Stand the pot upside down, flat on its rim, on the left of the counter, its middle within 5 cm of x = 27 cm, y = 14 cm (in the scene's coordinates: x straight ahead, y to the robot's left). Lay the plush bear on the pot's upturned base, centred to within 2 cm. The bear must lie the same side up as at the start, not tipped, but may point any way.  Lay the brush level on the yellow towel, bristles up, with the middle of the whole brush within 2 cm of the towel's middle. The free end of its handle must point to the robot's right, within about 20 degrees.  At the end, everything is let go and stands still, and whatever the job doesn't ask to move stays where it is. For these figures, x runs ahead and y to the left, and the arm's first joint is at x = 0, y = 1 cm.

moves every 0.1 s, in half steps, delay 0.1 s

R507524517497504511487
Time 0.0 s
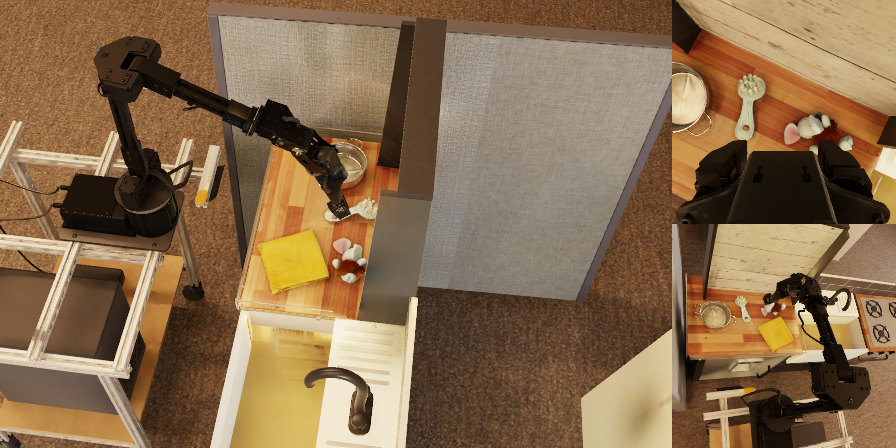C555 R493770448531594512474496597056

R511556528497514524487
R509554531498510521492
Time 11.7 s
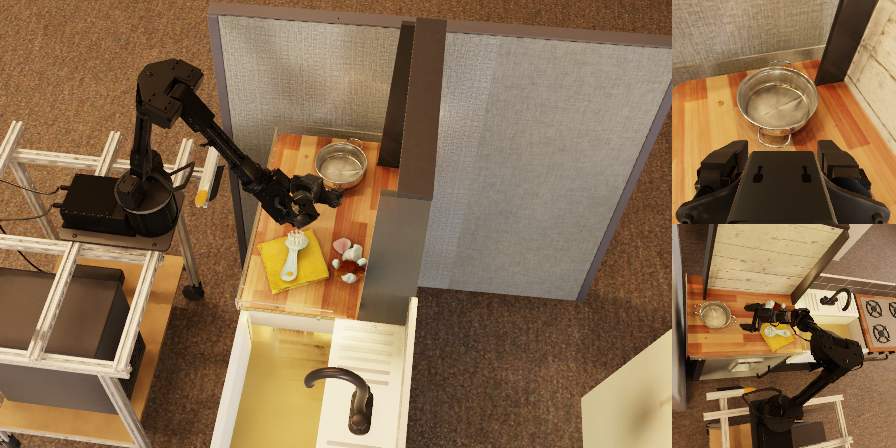C555 R490789470534560573410497544055

R500496513506496498500
R500496513
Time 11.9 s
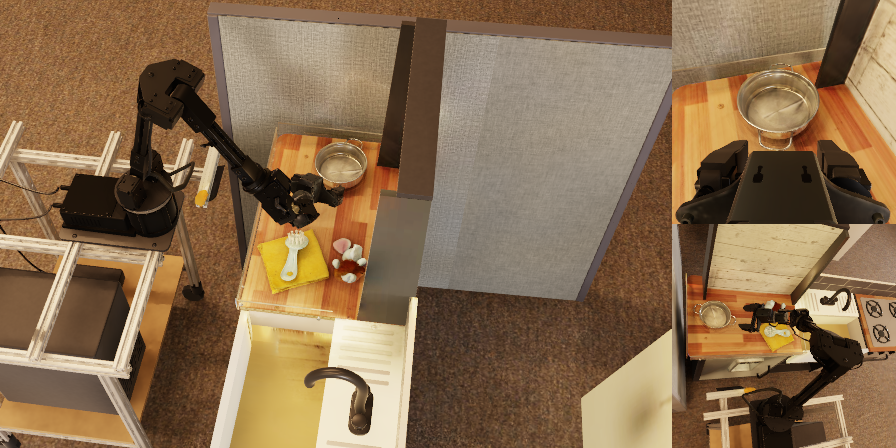C555 R490789471534559574410497544055

R499496511
R500494508
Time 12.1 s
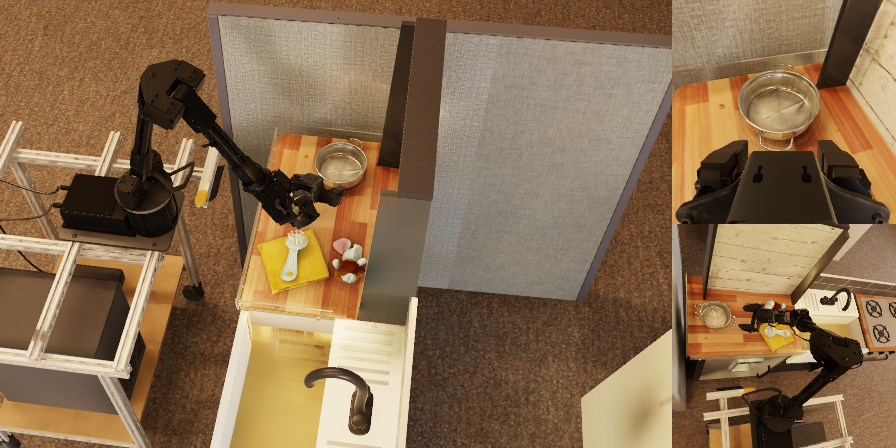C555 R490790471533558574410497543055

R500496508
R502498506
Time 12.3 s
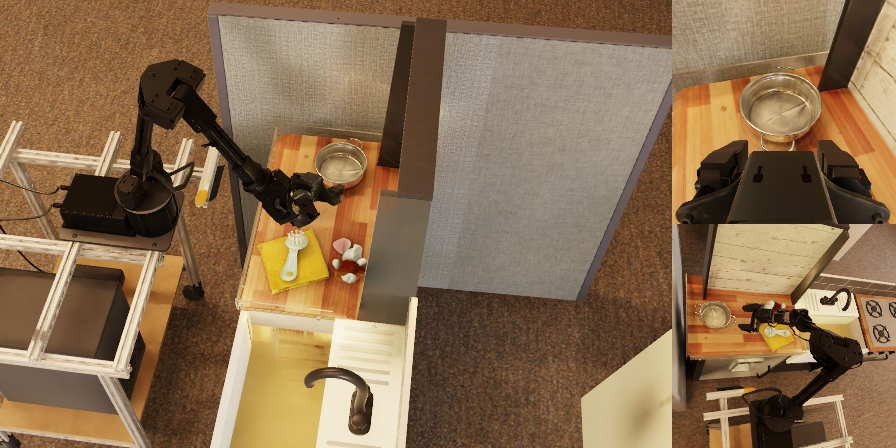C555 R490789472533557575410496542055

hold
hold
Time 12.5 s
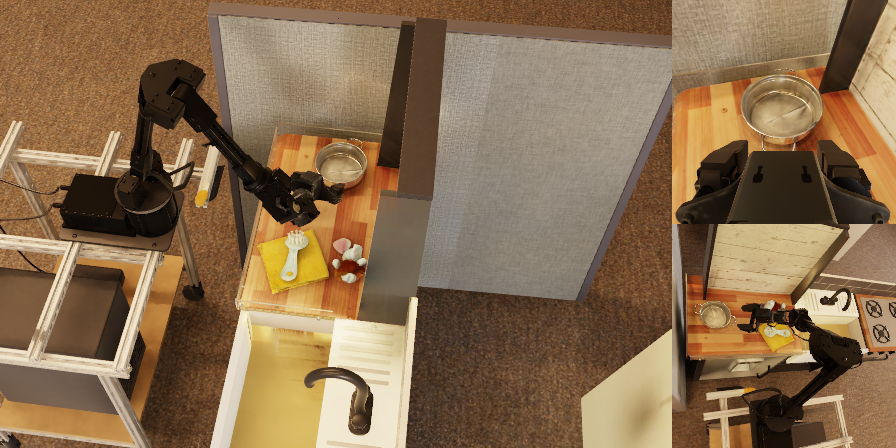C555 R490789472533557575409496542055

hold
R505514509500506500500
R508530519500512500500
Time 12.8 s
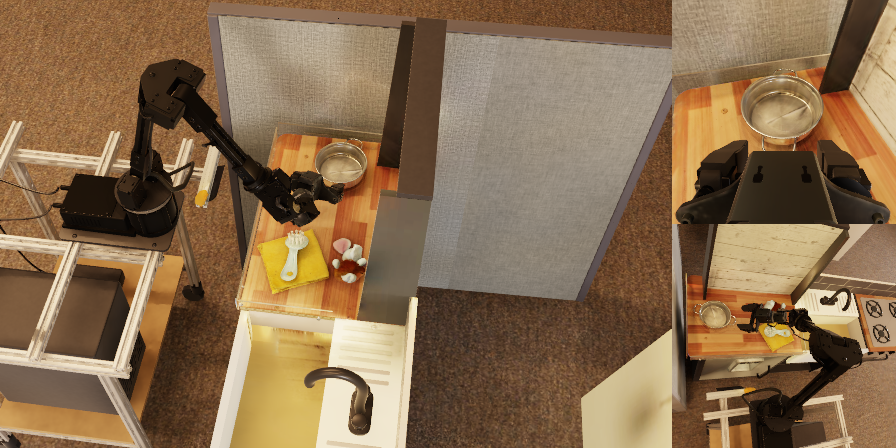C555 R490789473534556576410496543055

R507536523499508502500
R505532522
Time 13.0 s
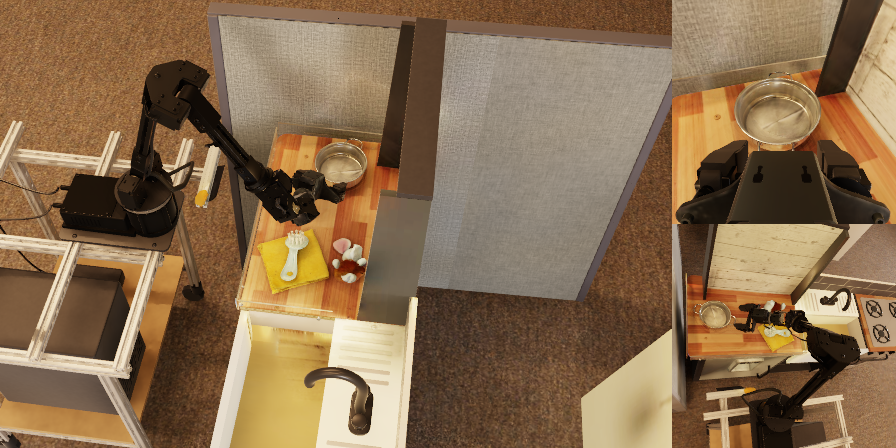C555 R491792475537555575411496546055

R508524519
R509522516
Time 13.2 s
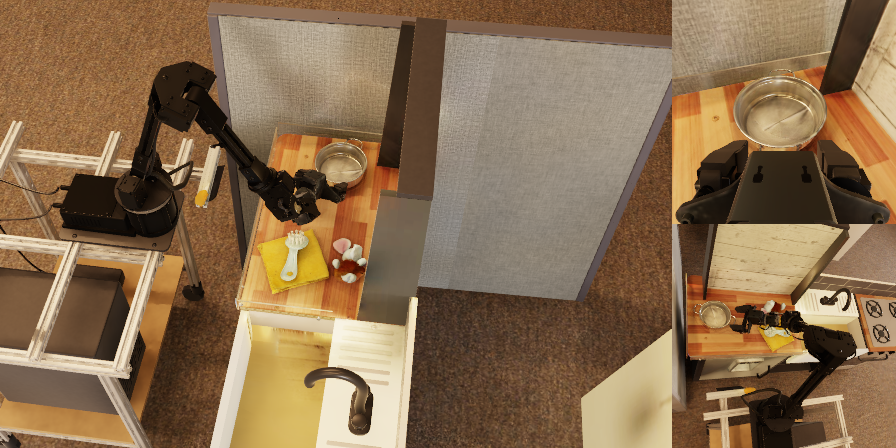C555 R492794477536555575412495546055

R507514508496500501460
R502508501496500501460
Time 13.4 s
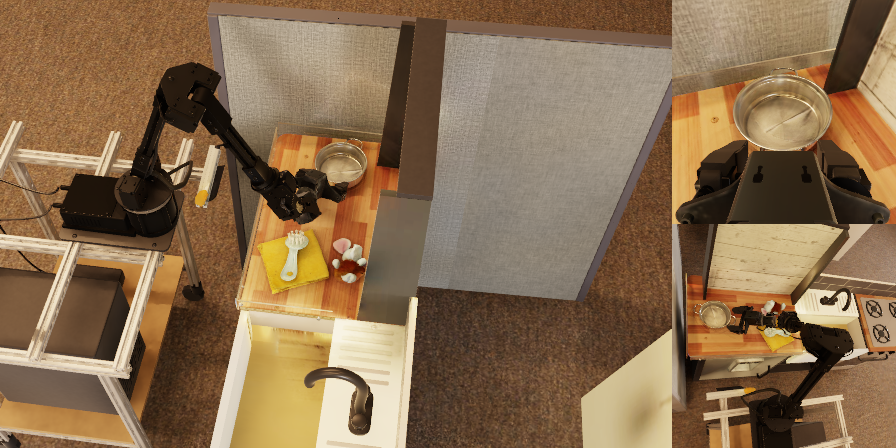C555 R492796479536555575411494546048

R501504498498502499460
R501502498498502499465
